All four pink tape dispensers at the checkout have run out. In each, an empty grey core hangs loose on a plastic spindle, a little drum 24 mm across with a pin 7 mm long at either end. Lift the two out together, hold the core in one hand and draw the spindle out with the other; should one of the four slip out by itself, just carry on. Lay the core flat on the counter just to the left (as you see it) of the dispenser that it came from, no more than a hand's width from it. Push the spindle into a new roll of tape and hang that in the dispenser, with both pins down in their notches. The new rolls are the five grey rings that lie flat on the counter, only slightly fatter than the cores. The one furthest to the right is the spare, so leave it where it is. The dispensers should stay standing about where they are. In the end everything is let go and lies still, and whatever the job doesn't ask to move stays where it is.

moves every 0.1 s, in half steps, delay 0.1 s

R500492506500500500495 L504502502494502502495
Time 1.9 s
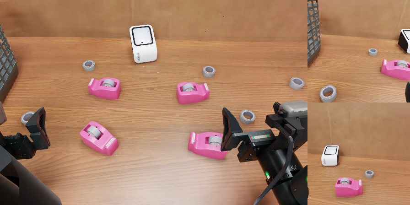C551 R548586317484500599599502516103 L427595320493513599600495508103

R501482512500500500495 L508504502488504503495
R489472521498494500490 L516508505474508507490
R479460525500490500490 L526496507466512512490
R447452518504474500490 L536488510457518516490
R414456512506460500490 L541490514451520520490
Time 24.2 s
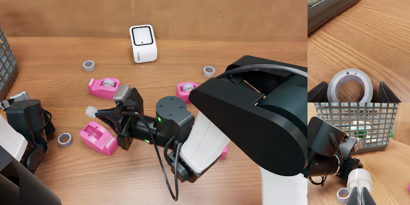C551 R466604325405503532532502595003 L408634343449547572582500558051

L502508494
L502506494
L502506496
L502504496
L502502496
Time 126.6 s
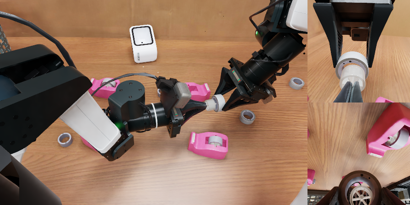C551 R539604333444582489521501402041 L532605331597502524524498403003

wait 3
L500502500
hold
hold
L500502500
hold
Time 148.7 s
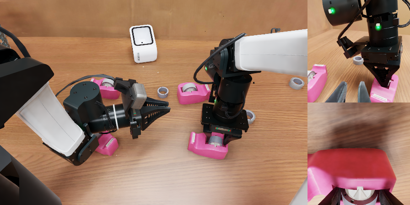C551 R540626318495597478598500478038 L509605330597502525525497403013

R500498500500500500490
R500498500500500500490
R500498500500500500495
R500498500500502500495
R500494504500500500495
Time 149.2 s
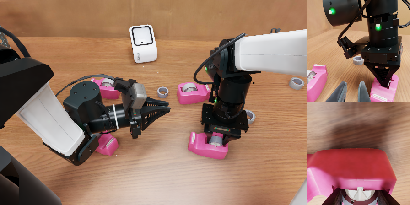C551 R540626318495597478598500478034 L509605330597502525525497403013

R498490506500500500505
R498486510
R499482512
R499472514
R497466518
R497454520506500502500
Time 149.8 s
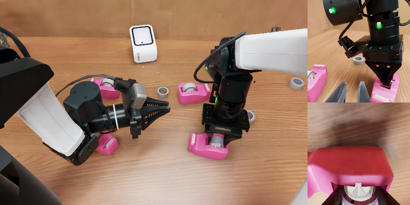C551 R540625317496597476598499478034 L509605330597502525525497403013

R495444522508500502500
R495432524510512502500 L510500494
R495422526512522501500 L519500487
R495416530514548501500 L545500470
R491414532516568501500 L570500455
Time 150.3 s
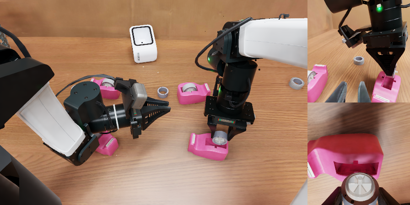C551 R540617317495596473596497473034 L510605330597502525525497403013

R491422532514592501500 L586500448
R489430531512606499500 L588500458
R489444529510612500500 L571502481500492500500
R489456527510614500500 L556508496498490500500
R491464526510604502500 L536510506498492502500
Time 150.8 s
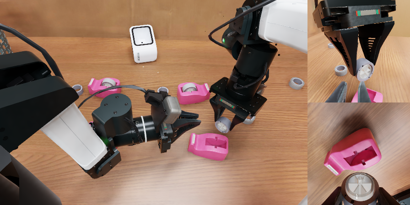C551 R540608320485597482568496426034 L527604321598501522522499402013

R493472520506592502500 L530510507496494502500
R494480508502566502500 L520506503
R494486502500544502500 L516506497
R496486500502526502500 L512508493
R498486502504516502500 L510508492
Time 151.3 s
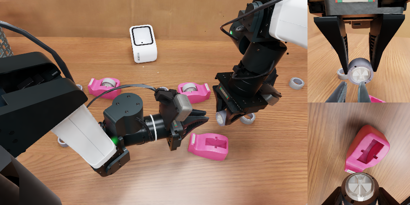C551 R540606323480597491530497405034 L531604323597502526526499403013

R498484502506510502500 L508510492
R498484502506508502500 L508510492
R498484502506506502500 L506508492
R498488500506504500500 L504502496
R498494500
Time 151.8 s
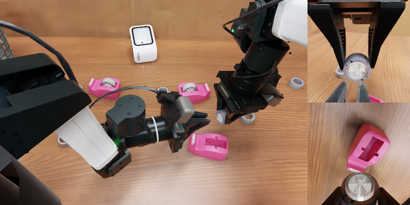C551 R539604323479597493524499403034 L532605322597503525525498403013

hold
hold
hold
L504500500
L508500500
L516500499
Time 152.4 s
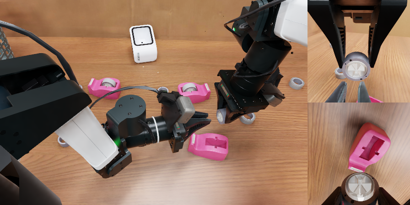C551 R539604323479598495523500403034 L532605322597503525525498403013

L520500501
L520500503
L516500505
L514502505
L512502505
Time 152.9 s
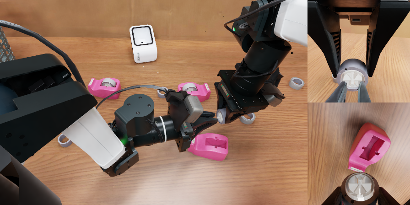C551 R539604323479598495523500403034 L536604322597503525525498403013

L510502504
L508502504
L504504502
hold
hold
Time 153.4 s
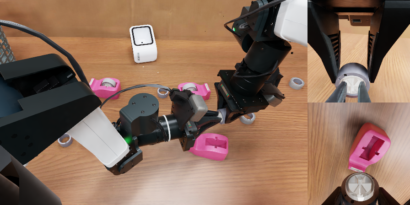C551 R539604323479598495523500403034 L538605323597503525525498403013

hold
hold
L500500500500500500495
L500500500500500500495
L500500500500500500495
L500500500500500500495
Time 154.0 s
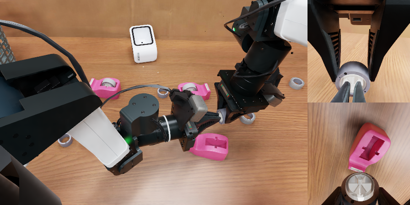C551 R539604323479598495523500403034 L538605323597503525525498403005

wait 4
L500500500500500500505
hold
hold
hold
L494500498
L486500497
L472500493
L457500488
L444500493
L434498499
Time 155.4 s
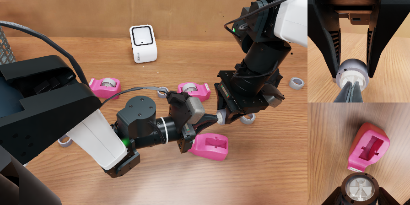C551 R539604323479597494523499403034 L536605322597502526526498403003

R496500502504496496500 L429498525
R492502502508492490500 L428496551
R482512501517484477500 L435488571
R478522495520480465500 L445488579504508498500
R474528491528476453500 L456484580504510498500
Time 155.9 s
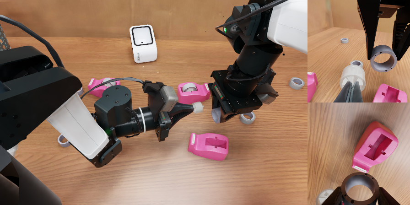C551 R536605324483599500530506405034 L523606333596504529529497404003

R474532493533474442500 L459496574502510500500
R474534495541472432500 L470500547502510500500
R476536499547472426500 L479500529502510500500
R480534503553472424500 L488500511502510500500
R482530509559472421500 L490500502502508500500
